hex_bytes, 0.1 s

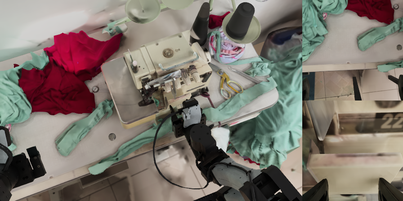R 92 960 316, -33 32 89, 94 0 35, 55. L -318 744 105, -15 88 45, 94 -1 34, 98. Camera 1059, 0 94 33, 100 0 0

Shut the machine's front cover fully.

7C88098367FD80A7FC729800800800800800800000
